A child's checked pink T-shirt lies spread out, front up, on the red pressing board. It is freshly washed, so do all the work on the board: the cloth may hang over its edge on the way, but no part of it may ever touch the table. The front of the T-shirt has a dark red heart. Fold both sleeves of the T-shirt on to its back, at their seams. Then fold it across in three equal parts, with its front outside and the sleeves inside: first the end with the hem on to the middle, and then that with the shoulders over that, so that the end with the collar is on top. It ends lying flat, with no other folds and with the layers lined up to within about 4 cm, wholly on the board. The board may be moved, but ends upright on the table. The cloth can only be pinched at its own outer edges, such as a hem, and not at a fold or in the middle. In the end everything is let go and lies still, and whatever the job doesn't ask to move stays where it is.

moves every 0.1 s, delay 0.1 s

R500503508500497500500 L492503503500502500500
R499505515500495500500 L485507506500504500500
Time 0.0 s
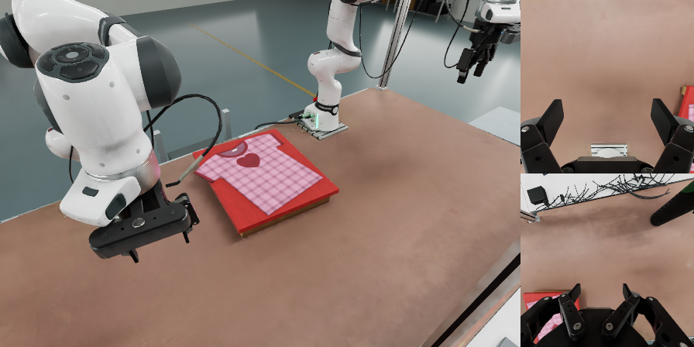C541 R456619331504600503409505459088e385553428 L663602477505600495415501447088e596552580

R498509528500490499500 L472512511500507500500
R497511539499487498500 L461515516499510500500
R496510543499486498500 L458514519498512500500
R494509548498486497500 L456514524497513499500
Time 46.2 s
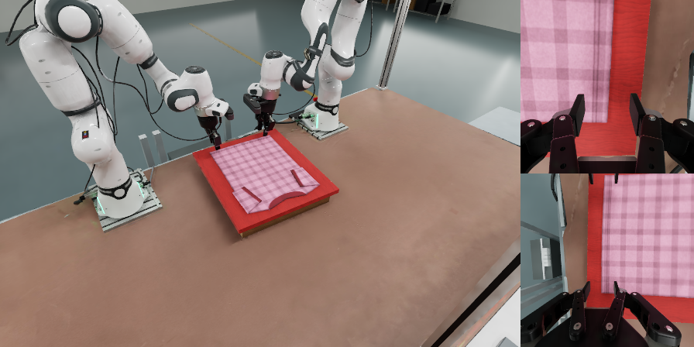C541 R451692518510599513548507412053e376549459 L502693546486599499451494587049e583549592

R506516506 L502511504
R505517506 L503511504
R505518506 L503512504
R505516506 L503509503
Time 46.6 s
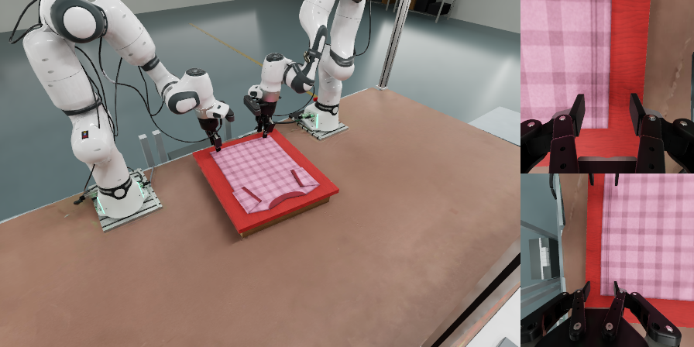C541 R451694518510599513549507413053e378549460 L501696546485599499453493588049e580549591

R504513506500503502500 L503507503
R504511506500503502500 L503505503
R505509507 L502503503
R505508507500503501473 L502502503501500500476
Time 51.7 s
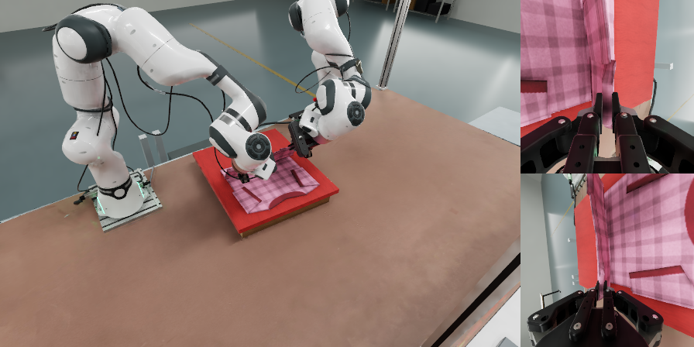C541 R478680464478573565529568433012e403556446 L530676491455572553467431565012e552568558

R515508498509498497490 L511523493506500501490
R515509499509498497490 L511525495506500501490
R514508500508499496490 L510523497506500501490
R514507501508499496490 L509521497506500501490
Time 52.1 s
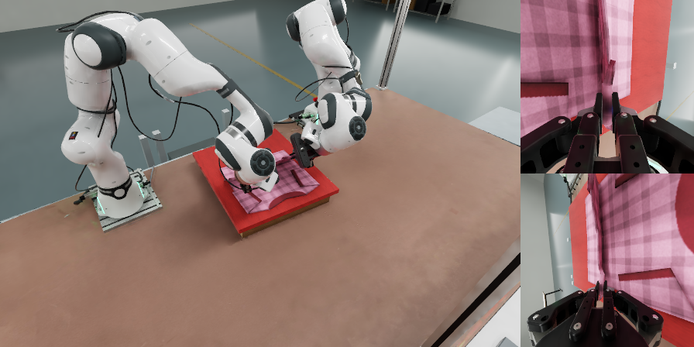C541 R479688461477571566529570435012e411560445 L532684488455570555468430564012e550574552

R513501503507499496490 L508515499505500501490
R513496504507499495490 L507509500505500501490
R513491505506499495490 L506503502505499501490
R512490505505499495490 L505498503504499501490
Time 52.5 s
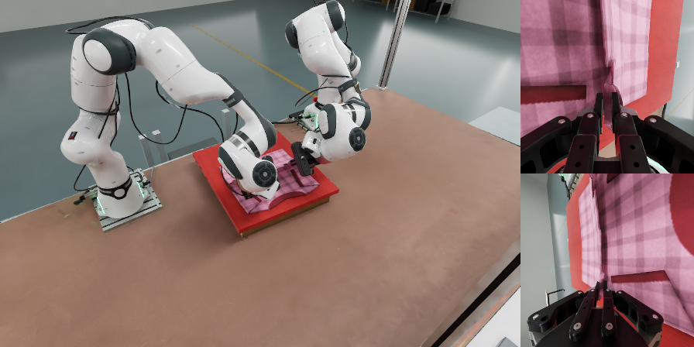C541 R480692460476570568528572436012e415563444 L533690487455570556468429563012e549578548

R511490505505499495490 L505495504504499501490
R510490506505499495490 L505495504504499501490
R510490506505499495520 L505495504504499501520
R510490506505499495520 L505495505504499501520
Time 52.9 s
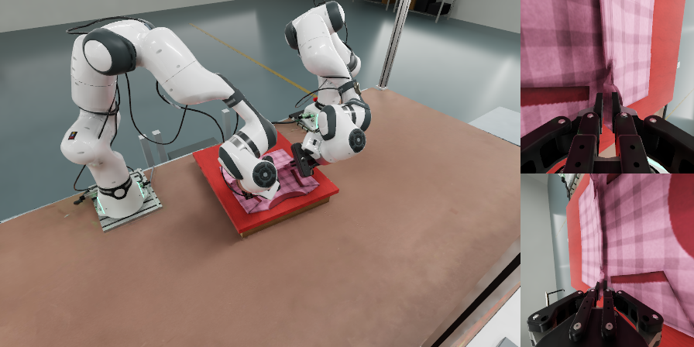C541 R480692460477569568529572437012e415563444 L533691486455570556468429563012e549579547

R509491505504499496520 L505495504504499501520
R506491504503499498512 L504496503503500500510
R505486500 L504491499
R504481496 L505486496
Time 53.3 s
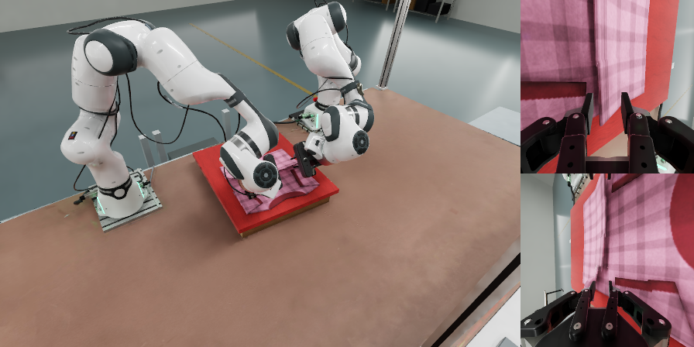C541 R483691461478568570532573439032e416563444 L534690487453567557469427561031e550579546

R506474488500501499506 L507477490500500497506
R507468482497502499506 L511470485498500496506
R509470476492503498505 L513473480494498492506
R509473472486504497500 L515476476490496490500
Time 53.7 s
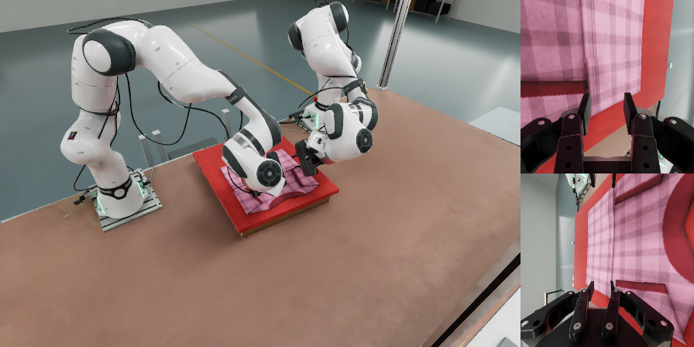C541 R487686459480568571533572440038e415563444 L535686483453568556469427561037e552578546

R510482469480505496500 L515484473485494487500
R511489468475506494500 L514492471481493484500
R512494468473507493500 L513496472479493482500
R510497470472508493500 L512499475478493482500
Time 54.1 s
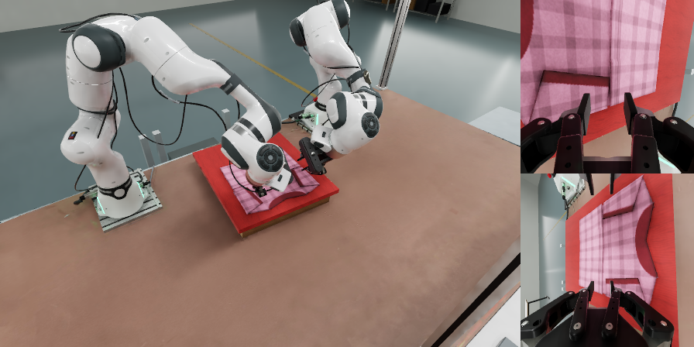C541 R494682449488579560535560428037e411560444 L539682472458580544459441569037e553575548

R507498471473508493500 L511499478479493484500
R504497474476507494500 L511499483481493486500
R500496480481506495500 L510498490486494489500
R498495483484505496500 L510497494488495491500
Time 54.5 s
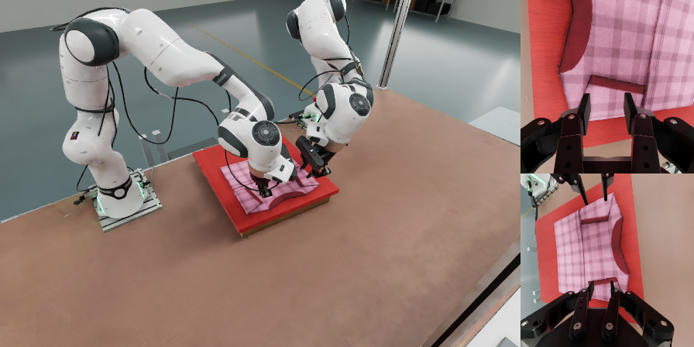C541 R500684441498592540533538414037e406557446 L542683462469592524448463577037e550571555

R498495484486504496500 L509497495490495492500
R497494485487504496500 L509496496490495493500
R497494487488504496500 L507495497492496494500
R496493490490504497500 L506494499492496494500
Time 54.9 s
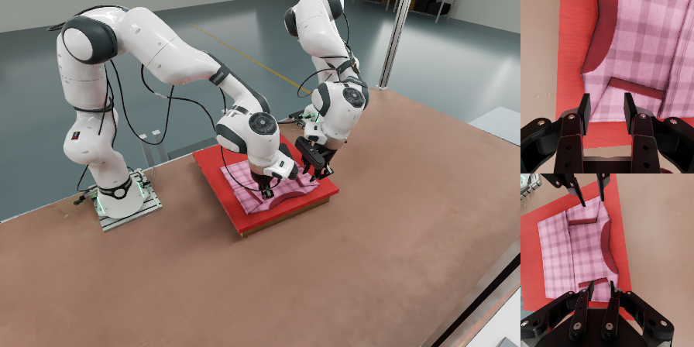C541 R502684437503596529532527409037e404556447 L544684457475596514443474578037e548570558

R496493491490503497500 L505494500493497495500
R496492491490503497500 L505494500493497495500
R497492492491503497500 L505494501493497495500
R495492495493503497500 L504493503495497496500
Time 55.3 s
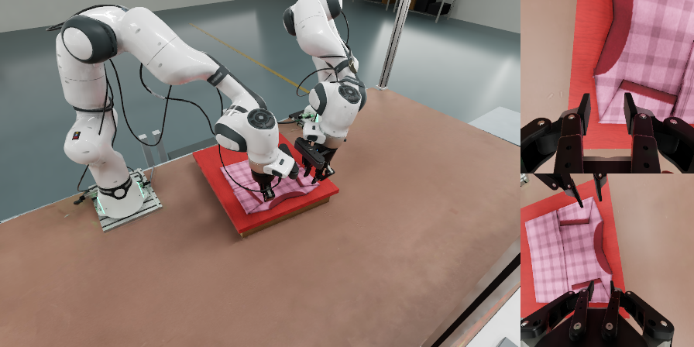C541 R504685434505597522531519407037e404556447 L545684454479598507440482578037e547570559

R493491497495502498500 L503493506496498497500
R492491498496502499500 L502492507498498498500
R491491498496502499500 L502492508
R492491499496502499500 L502492508
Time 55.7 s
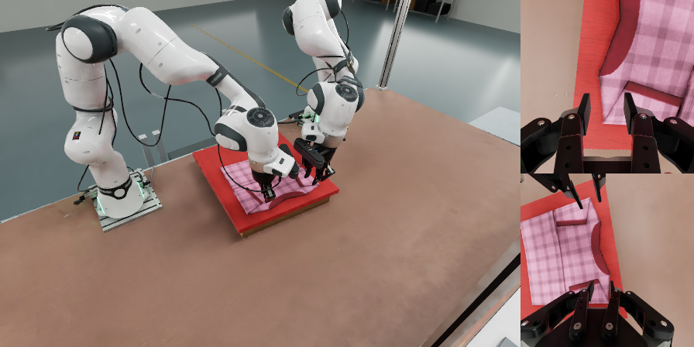C541 R505685433506598520530517406037e404556447 L545684454481598505439484578037e547570560

R492491499496502499500 L502492508
R492491501497501499500 L500493507
R494493502 L499495506
R496496500 L500497504
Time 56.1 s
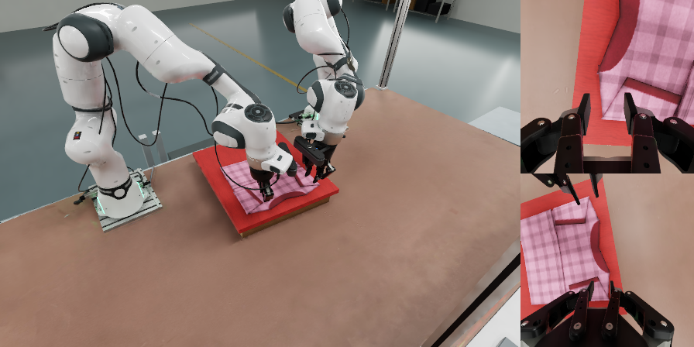C541 R503683433507598517529514405037e401555447 L546683455483598504438486577037e548568562

hold
R501502498
R502503498 L501501497
R503503499 L500501497
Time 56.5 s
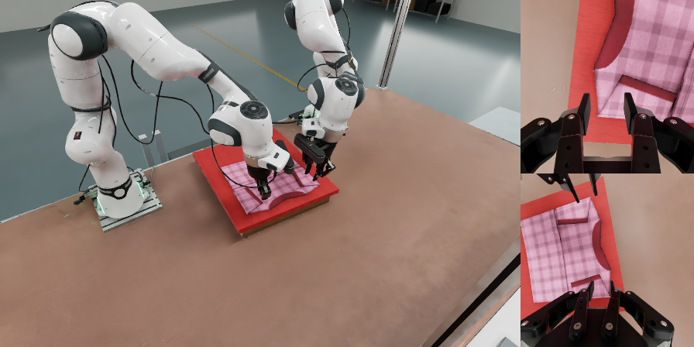C541 R502682433508598517529514405037e399554447 L546682456482598504438486577037e549566563

R503503499 L500501497
R503503499 L500501497
R503503499 L500501497
R503503499 L500501497
R503503499 L500501497
R503502499 L500501497
R504501500 L500501497
R503500500 L500502498
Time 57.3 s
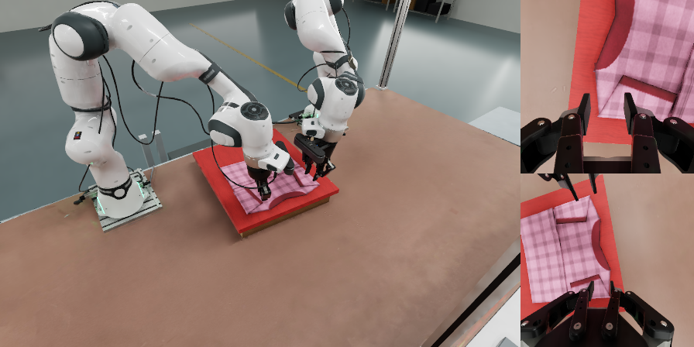C541 R502683433507598516529513405037e399554447 L546682456482598503438486577037e549566563

R503499500 L501502498
L501503499
L501503499
L501503499
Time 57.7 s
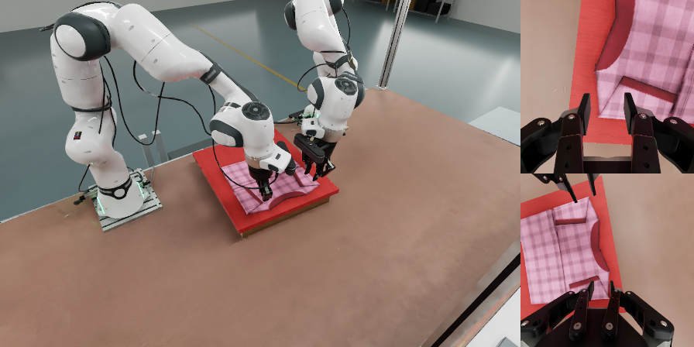C541 R503683433508598516529513405037e400555447 L546682456482598503438486577037e549566563

R499500501 L501502499
R498500501
hold
hold
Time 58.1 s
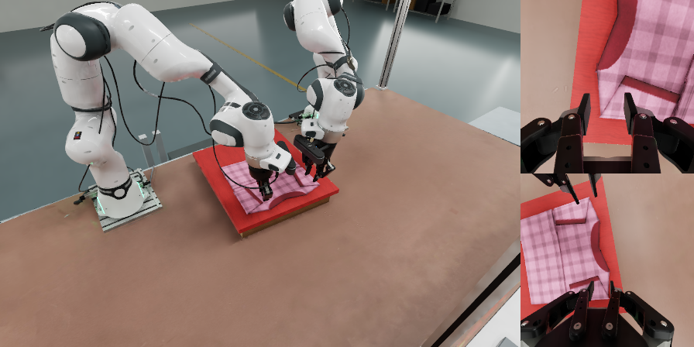C541 R503683433508598516529513405037e400555447 L546682456483598503438487577037e548567563

hold
hold
hold
L498499501
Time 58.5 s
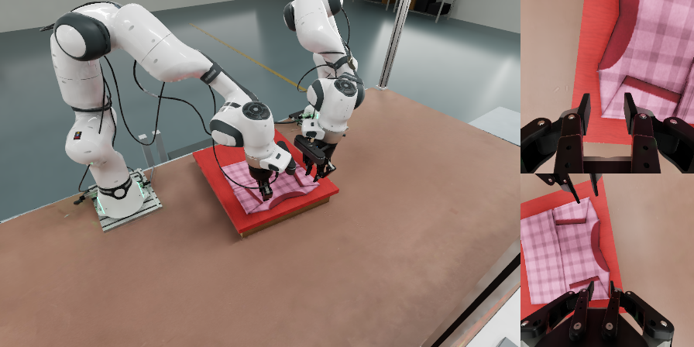C541 R503683433508598516529513405037e400555447 L546682455483598503438487577037e548567563

L498499501
L498499501
L499499501
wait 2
R499504499498500499500 L499504501498499500500
R499509498496501498500 L500509501496499499500
R498519495493501496500 L500519500493497496500
R498526493490502495500 L501527500490496495500
R498528494489502495500 L501529501490496494500
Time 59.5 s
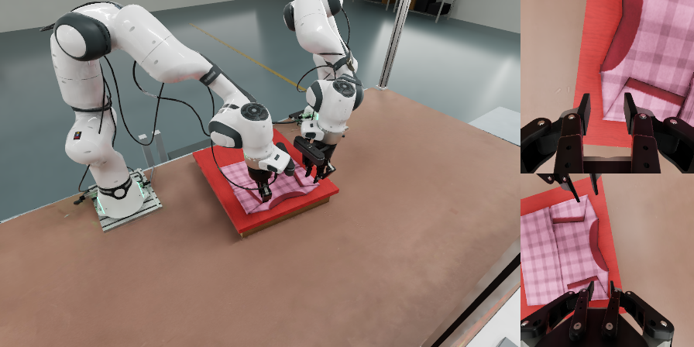C541 R502685432509599513529510405037e401555447 L546684455484599500437490577037e548567563

R498527496490501496500 L500527503491497495500
R500522498492501497500 L501523502492497496500
R501517498494501497500 L503519500493498496500
R502514497495501497500 L504516499494498497500
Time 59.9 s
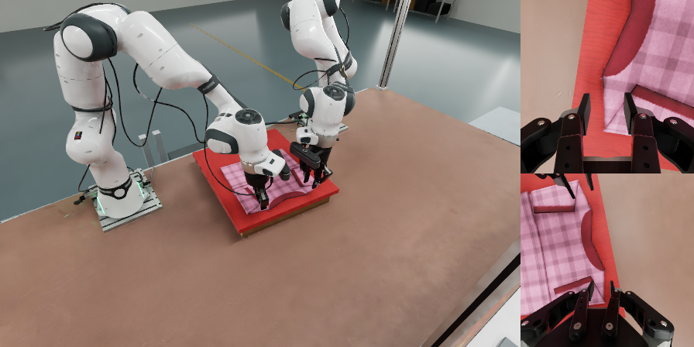C541 R501693431512599505528502404037e403556448 L546691455489599494435498576037e545568564

R502511496496501497500 L503514499495498497500
R502510497496500498500 L503512499496498498500
R502509498497500498500 L502511500496499498500
R502508499 L503510499496499499500
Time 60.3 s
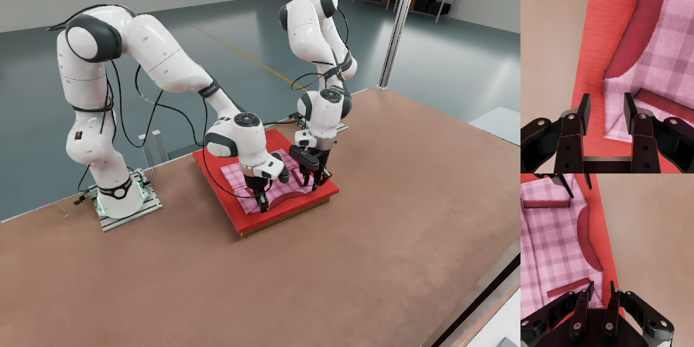C541 R501696430513599503527499404037e405556449 L546695455491599492434500575037e544569564

R502507500 L503509499497499499500
R502506500 L503508500497499499500
R502505500 L504507499497499499500
R502504500 L504506499497499499500
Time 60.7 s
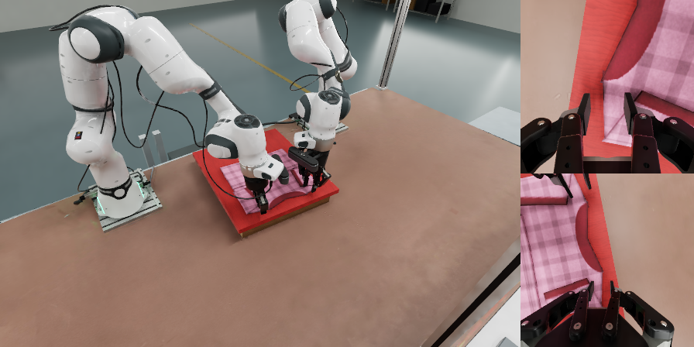C541 R501697430513599502528498404037e406557449 L546696455491599491434501575037e543570563

R502503500 L504506499497499499500
R502503500499501498488 L504506499497499499488
R502503500499501498488 L504505499497499499488
R501503500499501499463 L503505500498500499463
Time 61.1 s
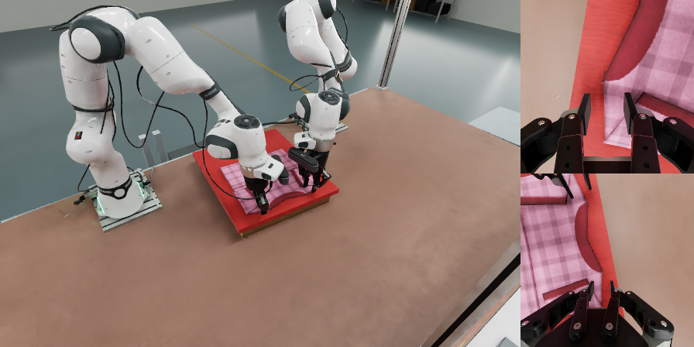C541 R501697430513599501528498404032e406557449 L546697455491599490433501575031e543570563

R501502501499500499473 L502503500498501499473
R501501501500500500475 L500501500499501500475
R500500499500500500488 L499500500499502500488
R500499498500500500488 L499499500500502500488
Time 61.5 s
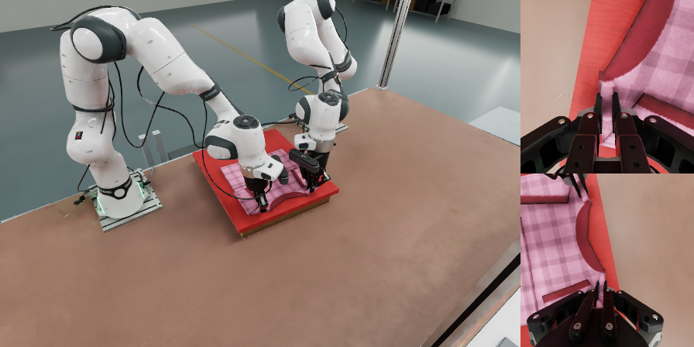C541 R502698430514599501528497404012e406557450 L547698455492599488433503574012e542571563

R500499498500500500488 L500498500500501500488
hold
hold
hold
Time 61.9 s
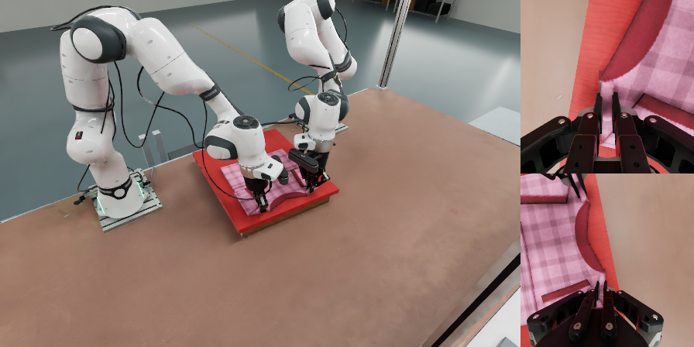C541 R502698430514599501527497404012e406557450 L547698455492599488433503575012e542571563

hold
hold
hold
hold
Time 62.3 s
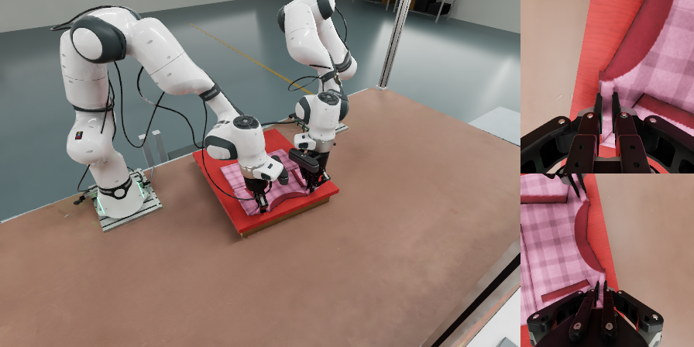C541 R501698430514599500527497404012e406557450 L547698455492599488433504575012e542571564

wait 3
R499495501 L499495502500501501490
R498491502502499499490 L498490503500502502490
R497477505504497497490 L496476506500503506490
R495462508507495495490 L494464510500505509490
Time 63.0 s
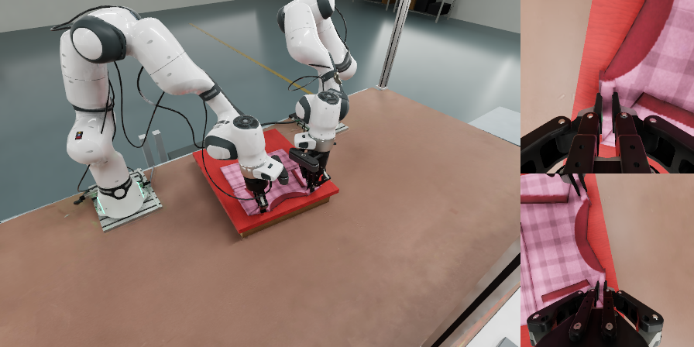C541 R502698430515599501527496404012e405557450 L547697454492599488434504575012e542570564

R491446514508493492490 L491449517499506512490
R484435518508492491490 L489438524498507513490
R477428525505492491490 L485430534496508510490
R472425532501492491490 L481430540495508508490
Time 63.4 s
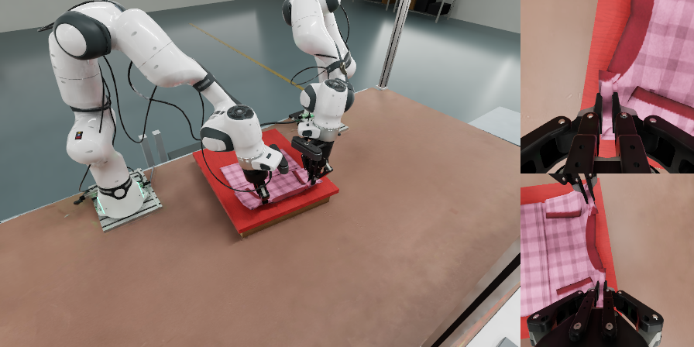C541 R503686432521598506532499405012e397553448 L547685455487598485438504578012e550564569

R474444526500494494490 L479448536496505508490
R471451529495496495490 L476464537497503508490
R476470518495498497490 L477474531495503507490
R475469522492498497490 L474465532491503504490
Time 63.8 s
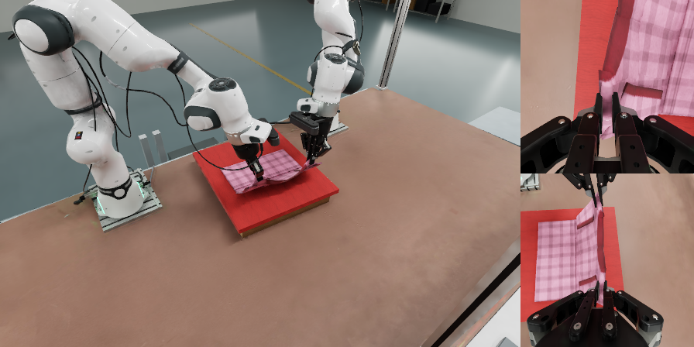C541 R498669441528596507538496408012e378549445 L545670463487598482443507582012e572552580

R474472526491497496490 L467459534488504505490
R472471530489497495490 L464453536486504505490
R471472530489498495490 L471453532486504504490
R469478530487498494490 L475462533485503501490
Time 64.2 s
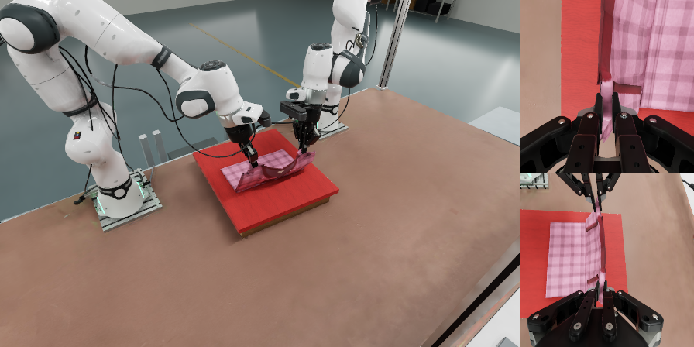C541 R494662451532595501542487410012e368548446 L537665474489597477447514584012e594550584

R469484530486499494490 L478471534484502499490
R468489531485499493490 L478477537483501497490
R475492519488500495490 L484480527486501499490
R476497518487500494490 L485484527486501498490
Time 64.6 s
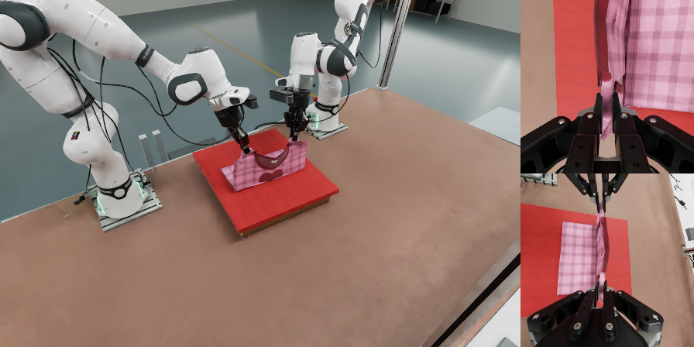C541 R487658463537593492543475413012e358549450 L530661486492594466451526584012e601550592

R478500518485500493490 L486487526484500497490
R479502518484501492490 L487489526483500496490
R478508522482500491490 L484495529481500496490
R479512522481500490490 L484501529480501495490
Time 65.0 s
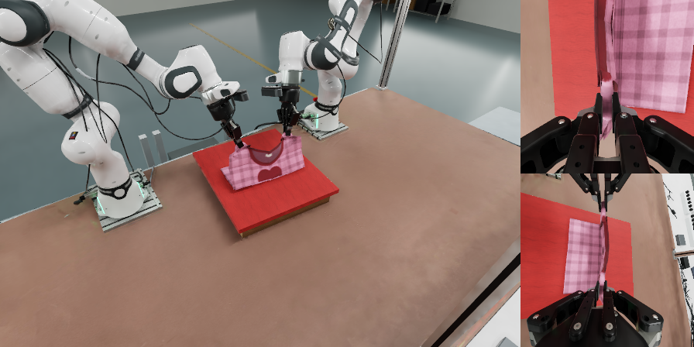C541 R481660473542589482543463418012e353550455 L525662495497590456455538581012e601550597

R482513516482500490490 L487501524481501495490
R484517514481499489490 L487507523480502494490
R486521512480499488490 L488512519479502493490
R491515504484500491490 L492508510483501495490
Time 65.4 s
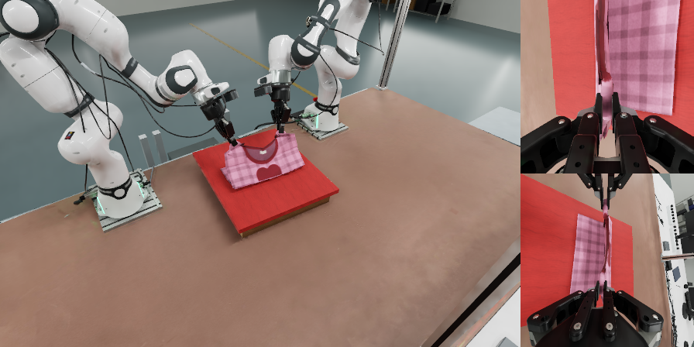C541 R475666483549581469541447426012e351551463 L520667506502582442461554575012e597549601

R493518505485499492490e510503521 L490513508484501495490
R496520506485498493490e521500517 L490516504485502494490
R497526509487498495490 L490521503487502494490
R498532513490497498490 L488525504490503494490
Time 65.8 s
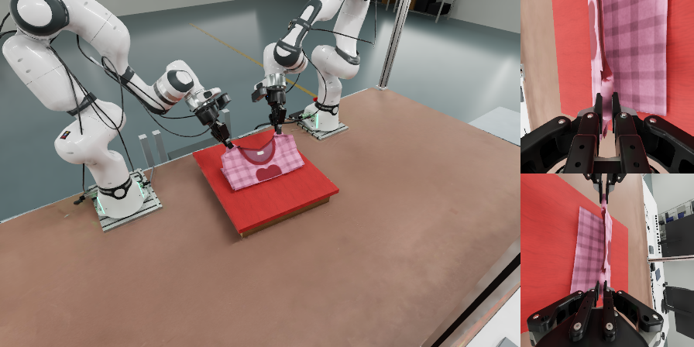C541 R471671485556572459538434435012e351552470 L518672511505574433467564569012e592549602

R501532513494497501490 L487525502493504496490
R503532512496497503490 L487524499495504497490
R504529510498497504490 L486519496495504498490
R504527510499498503490 L485516495496504498490
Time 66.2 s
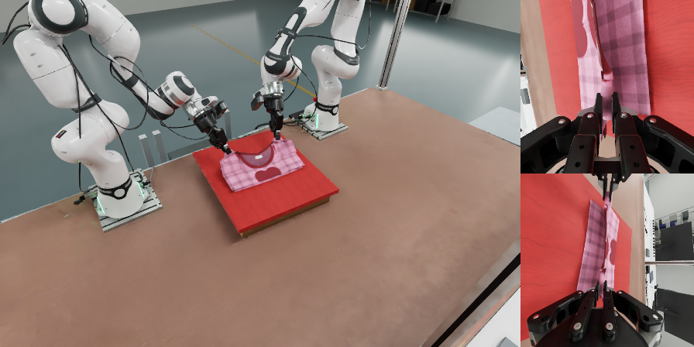C541 R469681488559566454540427445012e362552473 L518683516508571430475570567012e582548597

R504521509 L484509494495503500490
R504515509500499502490 L484505493495502501490
R505509508 L485499492495502502490
R506504506 L486495492495501503490
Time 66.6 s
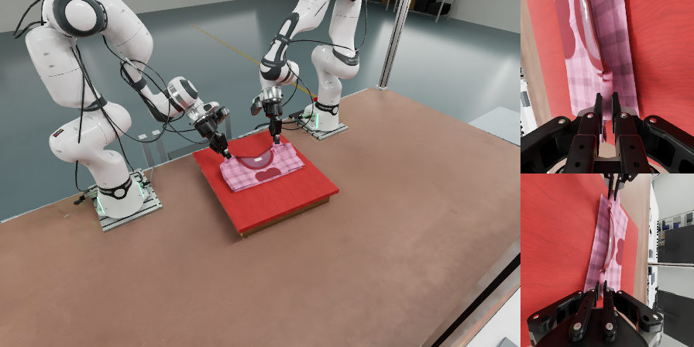C541 R468687489558568454544427447012e375551469 L517688517509571430479570568011e576549594

R506501504 L486493491495501503490
R506499503 L487492492495501503490
R505498503501500497520 L487493492495501503520
R505497502501500497520 L487493492495501503520
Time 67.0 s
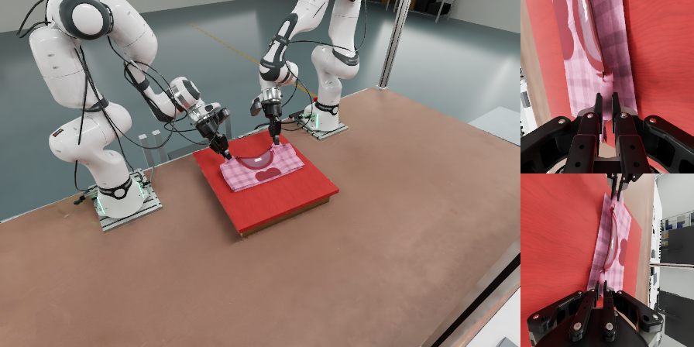C541 R468688490556569455545428447012e379550467 L517689516509571430479570568011e575549593

R504498502500500498520 L489495494496501503520
R504499501500500499511e505500497 L493497495498500502510
R501495502 L497495499
R498491505 L499491501
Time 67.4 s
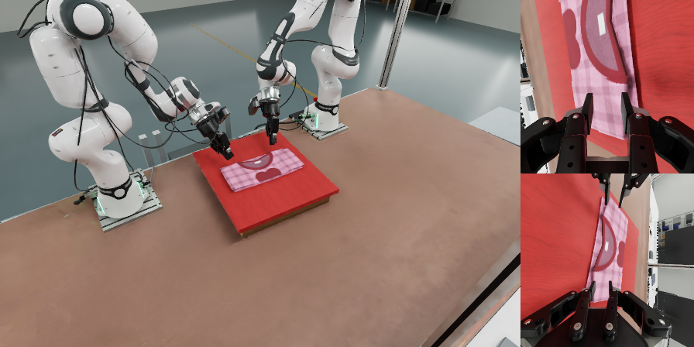C541 R470687490558567455543427447031e379550467 L513687515506568427479573565031e574549593

R494478509501500501506 L498477507501499501505
R492463512502500501506 L497464513503499501505
R495441512506499501512 L498445514508500503511
R499422511510497500506 L500427514512501506507
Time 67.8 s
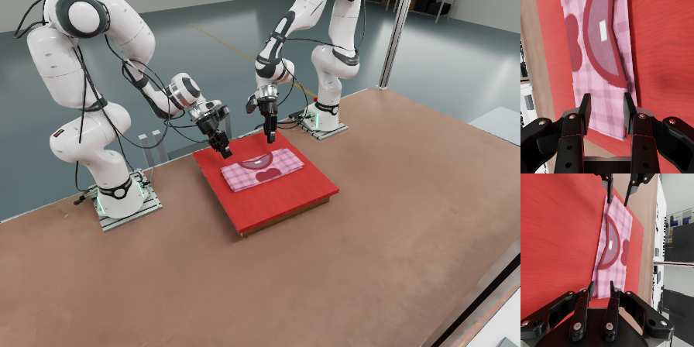C541 R467686493552573455546432443037e373550468 L511684516507569428477571566036e577549595

R501414507515497501511 L503420511516502510511
R500414503518497501506 L505420511518503513505
R498432501517497501506 L507437511516504513506
R495451501514497501500 L506455514513504511500
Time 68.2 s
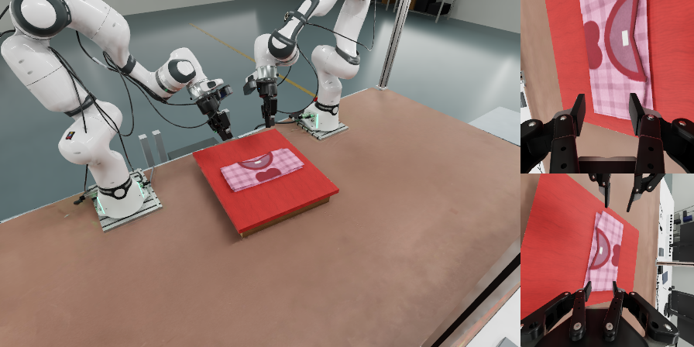C541 R469665495548580464549441436048e353551465 L510663515505578438472561574048e593549605

R493473501510497501500 L504478517509504507500
R491487502506497501500 L502493518507504504500
R492493502504498501500 L502501517506503502500
R492494503504498501500 L502502515505503502500
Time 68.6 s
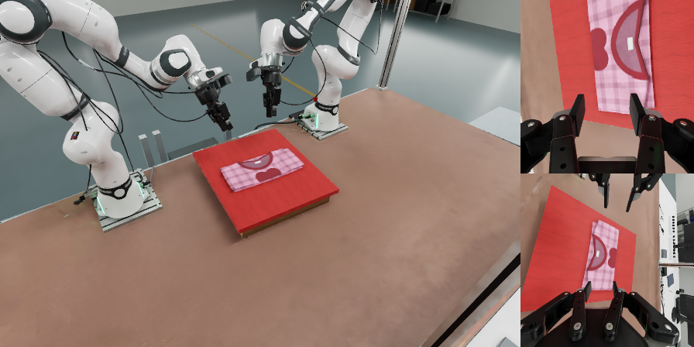C541 R469657495548582470550446432049e345552459 L511655516499581442469555577049e604551609

R493493503504498501500 L503500513505503502500
R493493503504497501500 L503499512505503502500
R494492502503498500500 L503498510504503502500
R496493500502498499500 L503496507502502501500
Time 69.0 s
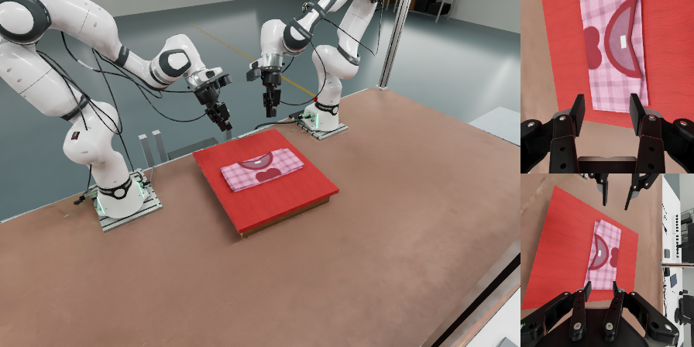C541 R468657495546584472551448431049e344552459 L511656518498583445469552580049e605551609

R497495500 L503496505
R499498499 L502497503
hold
R501502501
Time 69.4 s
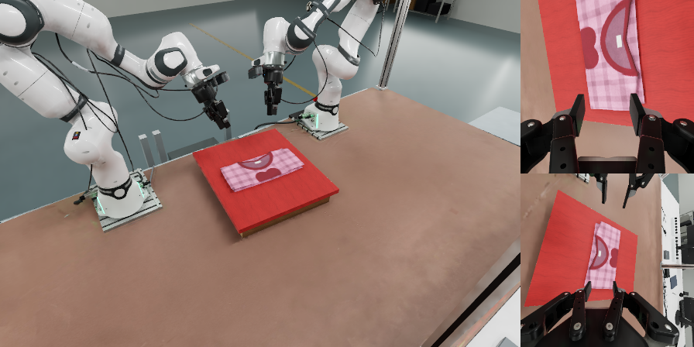C541 R467655495548584473551448432049e341553457 L511655520496584446470551581049e608552610

R502502501
R502502502 L499501498
R502502502 L498501498
R502502502 L498501498
